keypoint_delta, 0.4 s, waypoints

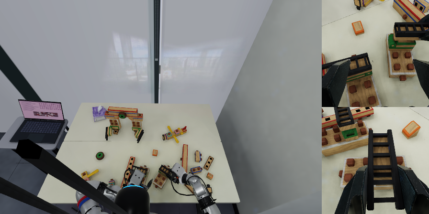R 68 901 328, -73 51 45, 54 3 84, 31. L -63 860 296, 47 51 72, 84 0 -54, 79. Camera 1000, 2 73 68, 100 -2 0

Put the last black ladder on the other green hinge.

R501496502515499528481497476 L500500500504500497497501502
